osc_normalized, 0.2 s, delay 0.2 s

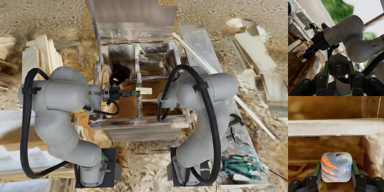R 394 -241 105, 0 0 -100, 5 -100 0, 58. L 382 22 330, 5 -100 0, -50 -3 86, 38. Camera -158 -31 1224, 50 0 -86, -1 -100 -1

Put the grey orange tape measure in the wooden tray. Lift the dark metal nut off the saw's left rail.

[-0.009, -0.007, -0.161, 0.000, 0.000, 0.000, 0.62, -0.005, 0.000, -0.001, 0.004, 0.002, -0.005, 1.00]
